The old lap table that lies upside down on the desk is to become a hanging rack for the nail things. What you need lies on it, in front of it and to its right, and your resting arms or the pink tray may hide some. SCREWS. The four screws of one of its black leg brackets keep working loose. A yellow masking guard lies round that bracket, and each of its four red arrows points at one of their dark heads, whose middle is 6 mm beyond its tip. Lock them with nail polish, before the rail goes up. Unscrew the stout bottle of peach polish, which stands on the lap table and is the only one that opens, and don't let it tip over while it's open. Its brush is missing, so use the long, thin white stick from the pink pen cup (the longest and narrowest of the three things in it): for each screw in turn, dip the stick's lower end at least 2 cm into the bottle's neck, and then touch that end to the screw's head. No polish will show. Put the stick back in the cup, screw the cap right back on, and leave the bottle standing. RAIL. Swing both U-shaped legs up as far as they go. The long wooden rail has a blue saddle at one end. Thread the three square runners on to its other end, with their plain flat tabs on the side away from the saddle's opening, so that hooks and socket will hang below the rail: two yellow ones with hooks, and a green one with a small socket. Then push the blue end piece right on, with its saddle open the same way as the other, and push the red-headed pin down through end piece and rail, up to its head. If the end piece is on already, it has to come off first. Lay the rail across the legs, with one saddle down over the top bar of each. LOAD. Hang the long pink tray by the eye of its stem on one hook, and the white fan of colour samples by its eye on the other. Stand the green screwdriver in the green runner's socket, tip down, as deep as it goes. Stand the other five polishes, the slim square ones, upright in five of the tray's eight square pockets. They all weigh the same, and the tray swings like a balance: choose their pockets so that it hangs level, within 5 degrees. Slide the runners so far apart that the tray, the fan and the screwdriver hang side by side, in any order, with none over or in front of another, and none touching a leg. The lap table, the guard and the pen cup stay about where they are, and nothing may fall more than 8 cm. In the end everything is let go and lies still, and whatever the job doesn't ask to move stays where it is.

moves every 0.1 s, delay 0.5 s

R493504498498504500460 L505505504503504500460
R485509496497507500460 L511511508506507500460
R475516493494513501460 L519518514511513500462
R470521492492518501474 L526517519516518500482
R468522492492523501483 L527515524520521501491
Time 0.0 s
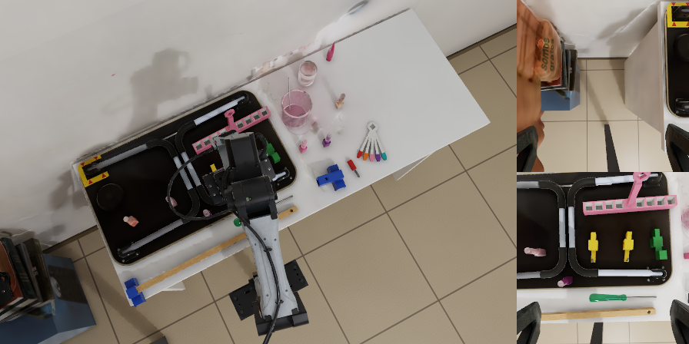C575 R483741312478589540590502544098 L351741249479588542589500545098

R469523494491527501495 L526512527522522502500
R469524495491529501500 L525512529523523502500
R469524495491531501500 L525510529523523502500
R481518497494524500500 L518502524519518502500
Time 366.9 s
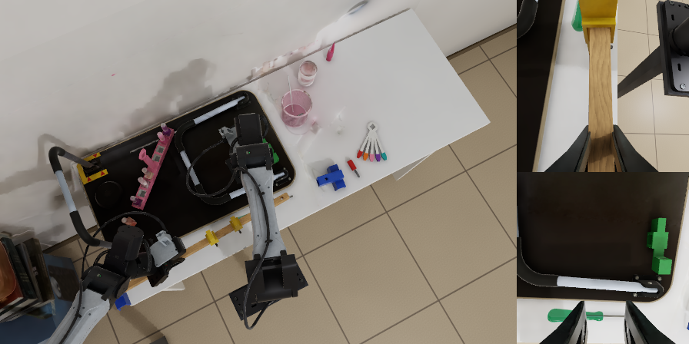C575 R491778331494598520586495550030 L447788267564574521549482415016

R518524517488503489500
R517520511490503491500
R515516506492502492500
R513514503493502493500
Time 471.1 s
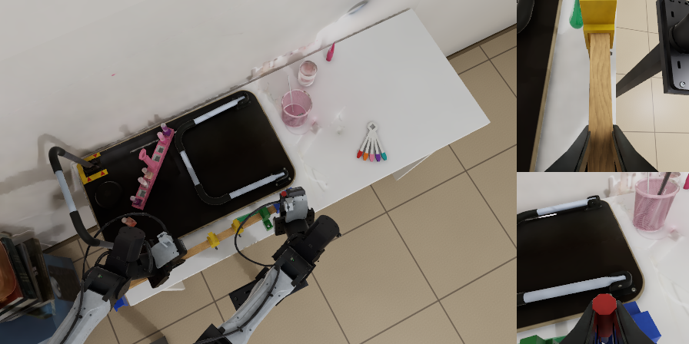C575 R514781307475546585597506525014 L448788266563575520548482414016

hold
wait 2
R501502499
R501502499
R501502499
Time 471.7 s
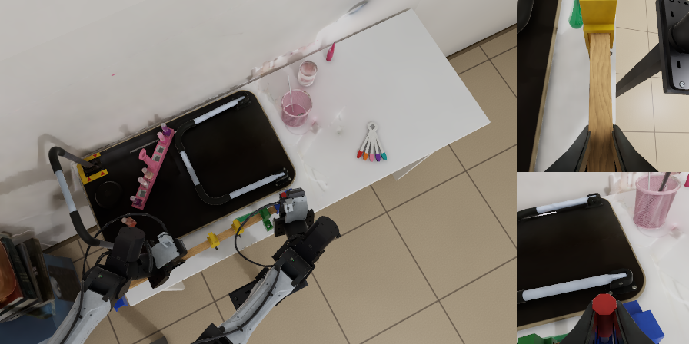C575 R514781307475546585597506525014 L448788266563575520548482414016

R501502499
R501502499
R500506498
R500509498
R500511498
R500511498
R500509499
R500508499
R499506499 L500499502
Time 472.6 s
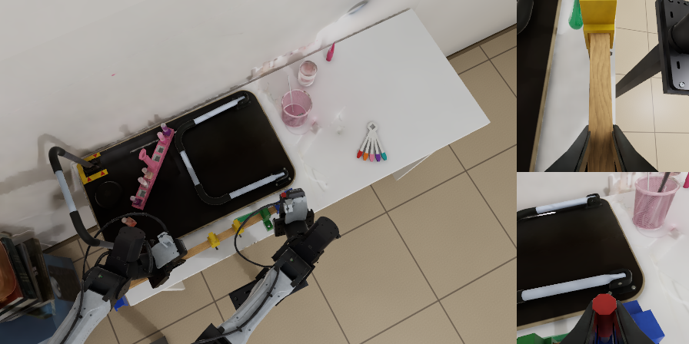C575 R514783306476547585597506524014 L448788266564575520548482414016

R500504500 L500499502
R500502500 L500499502
L500499502
L500499502
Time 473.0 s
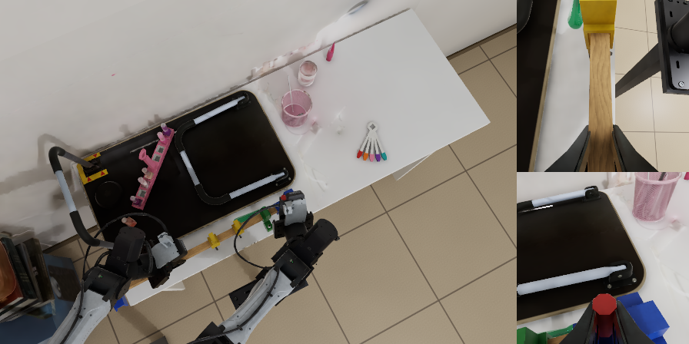C575 R514786306476547585597506524014 L448788266563575520548482414016

L500499502
L500499502
L500499502
hold
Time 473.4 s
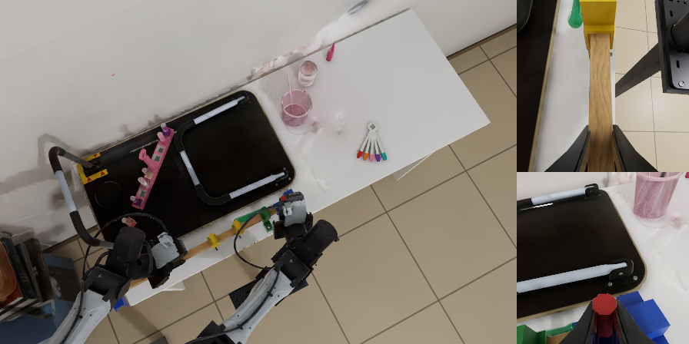C575 R514787306476547585597506524014 L448788266563575520548482414016

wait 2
R500501500499500500514
R500501500499500500513
R500500500500500500508
L500502497
L500502495
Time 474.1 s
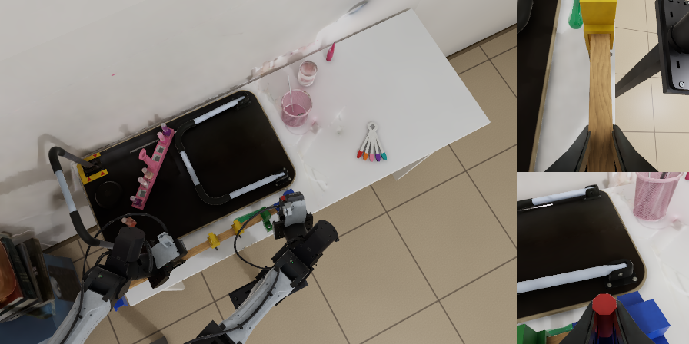C575 R514787306476547585597506524016 L448788266564575520548482414016

L500502496
R501496495 L500502496
R503493489 L500502496
R503489485 L500502496
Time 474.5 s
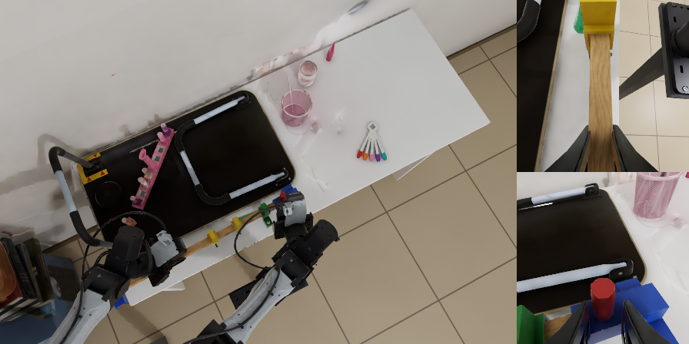C575 R514787306476547585597506524027 L448788267564574522549483415016

R500484484502497500500 L500501497
R495475489503495500500
R492469493502494501500
R486460499501494502500
R484455503500495502500
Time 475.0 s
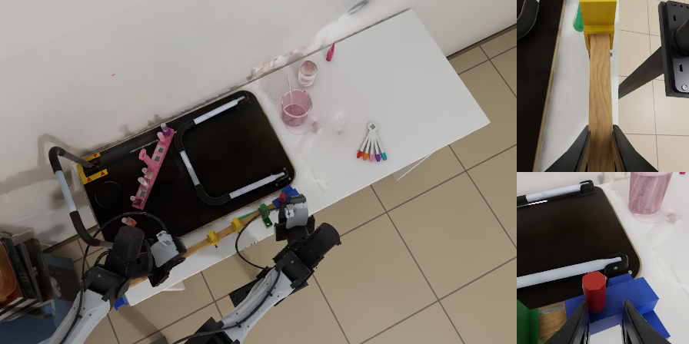C575 R517788303480549585598506520027 L448788267563574521549482415016

R485466503499496503500
R479482505494496502500
R475496506489497501500
R470503508487497498500
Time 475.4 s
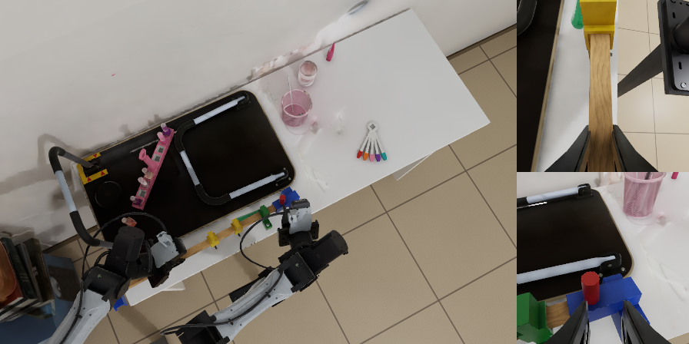C575 R518780300480548585598503521027 L448788266563575521549482415016

R475505510487500495500
R480506512490503492500
R483505514493505489500
R484503517496506487500
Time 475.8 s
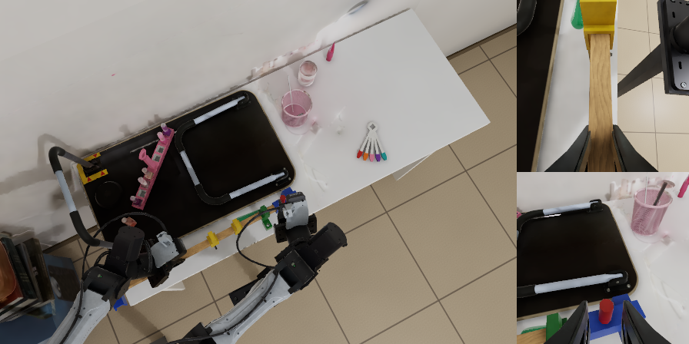C575 R508773303471552580595503532027 L448788266563575521549483414016

R484503519498507487500
R482505522498507486500
R479505524499507485500
R475501526502507485500 L495497492
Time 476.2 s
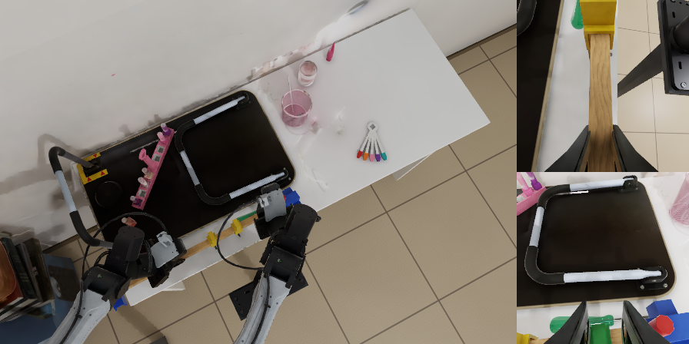C575 R498777304468563570591501540027 L448788266563575521549483414016

R473494529506507485500 L490494483500500498490
R477487529510507489500 L488493479
R474483529514507492500 L485495473499499496490
R470483528517506493500 L484499470497499495490
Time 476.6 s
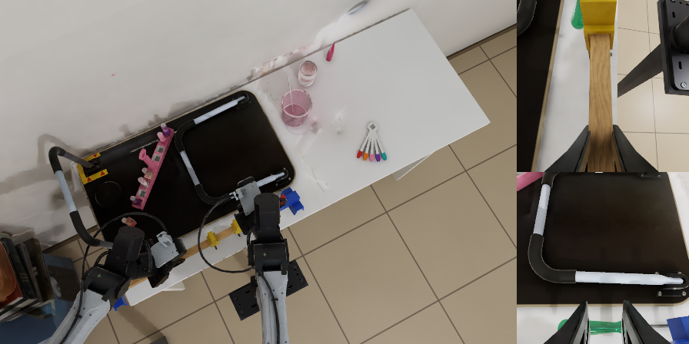C575 R486784307476575561588489547027 L448788266563575521549483414016

R464482528519504494500 L484501467496498494490
R461481530520504496500 L491506474496498493490
R460480531522504497500 L497511482496499493490
R459479530522503498500 L502514489496499493490
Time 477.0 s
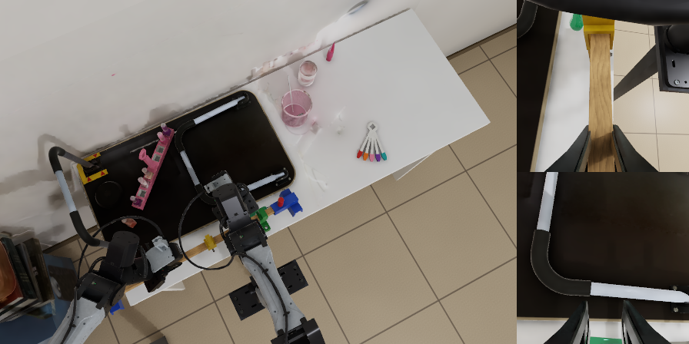C575 R478787311486578560584477549027 L445784263564573523549484414016

R461489528520503500500 L506518500497498494490
R464498526518504502500 L510518508498498495490
R469501523515504503500 L511517511499499496490
R474505519512504505500 L510517510499499497490
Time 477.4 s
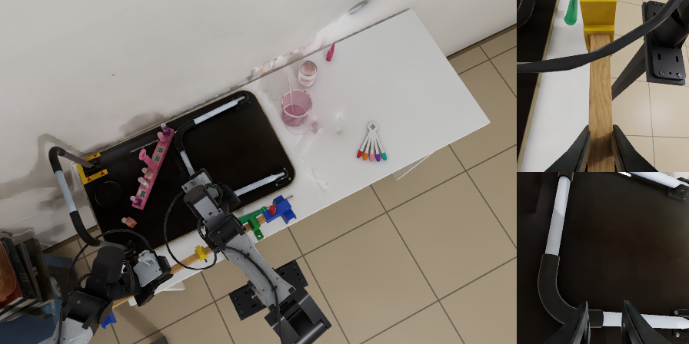C575 R464789316492571570578461549027 L442784255568570523549481415016

R479504516511504506500 L508515506499499497490
R482505513509503506500 L507513503
R485506509507503506500 L506514502
R487505507506502505500 L505514500497500499490
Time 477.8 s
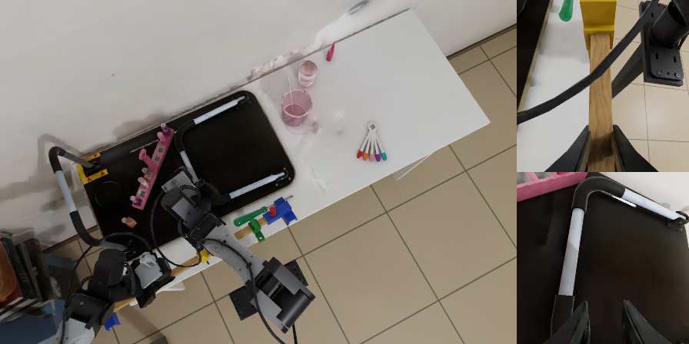C575 R455794321495564576575452545027 L443788257569568524550479416016

R488503506506502505500 L503513499497500499490
R489502505506502504500 L502511498497500499490
R490502504505502504500 L501509498
R491502504504502503500 L501509497
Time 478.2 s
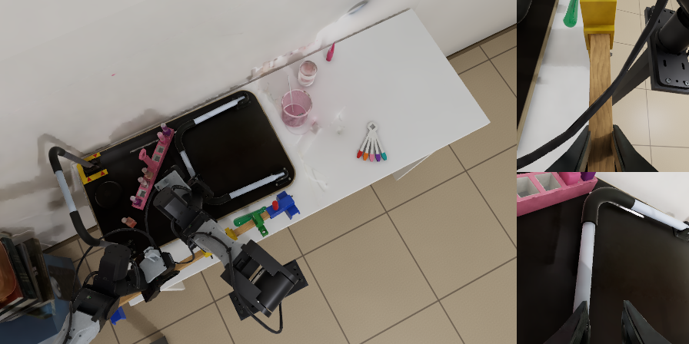C575 R451798324494561579576451543027 L445789260571566525550479416016

R492502504504503503500 L501509497
R493502503504503503500 L501508496
R493499503504502503500 L500506497
R494496503504502504500 L501503498
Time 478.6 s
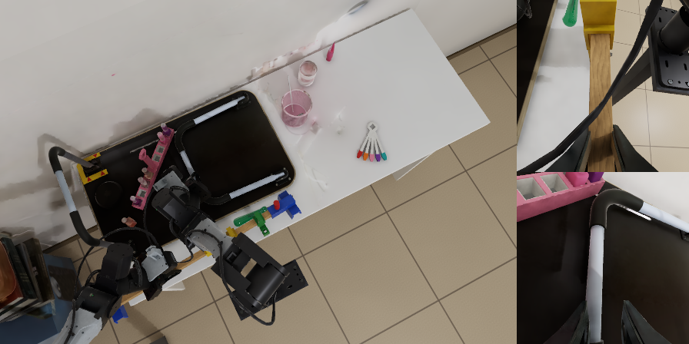C575 R449801325494559580576451542027 L445790260570567525549479416016

R495495502504502503500
R496496502503502503500
R497497501503502502500
R497497501503502502500
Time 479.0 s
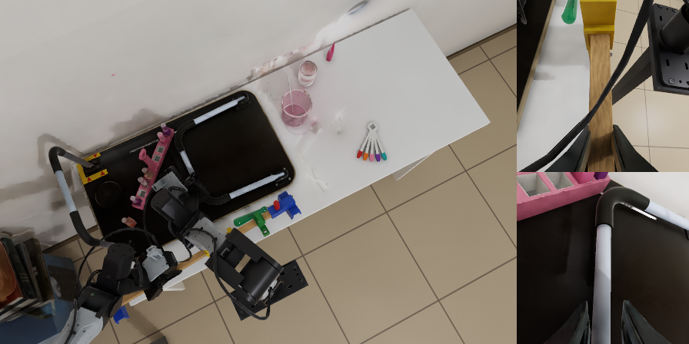C575 R448803326494559581577451542027 L445792259571567524550477416016

R497498501502502502500
R498499501
R500499501
hold
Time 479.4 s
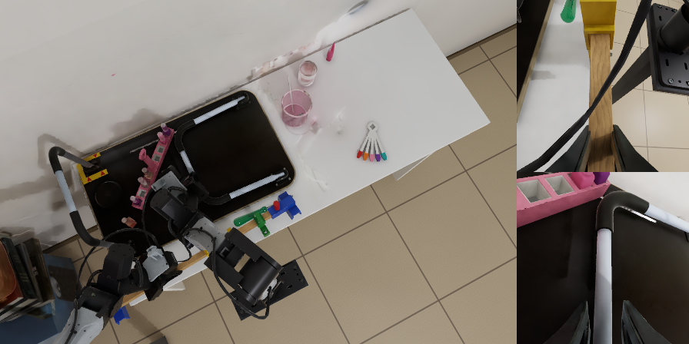C575 R448802326493558581577451541027 L446792259571566524549477416016

hold
hold
hold
R499503507
